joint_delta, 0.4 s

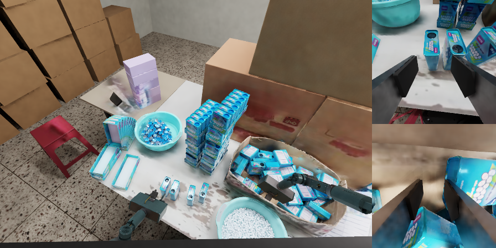R joints -60 61 20 -33 84 35 -151, 467 -442 34, 11 16 -98, 58 80 19, 30. L joints -76 -85 139 -67 78 25 -88, 445 136 123, 70 -30 -64, -39 -92 0, 47. Torso joints 308. Base. Camera 106 -1 1047, 67 -1 -75, -1 -100 0

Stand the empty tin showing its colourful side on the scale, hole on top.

R509527508537494506491499 L500500500500500500500499 B500500499
